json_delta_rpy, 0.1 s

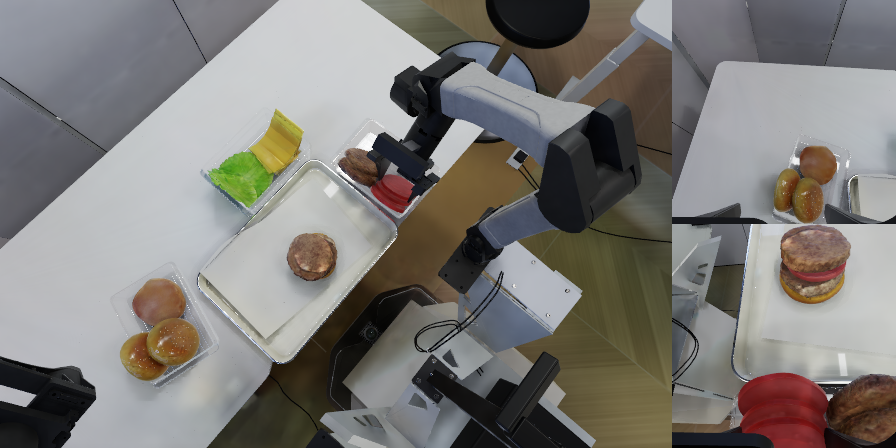R 215 -266 59, -4 69 -73, 100 -2 -8, 72. L 347 300 297, 72 2 -69, 3 -100 0, 74. Camera 153 5 765, 15 -18 -97, -77 -64 0

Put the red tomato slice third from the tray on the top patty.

{"right": {"grip": 0.93}}
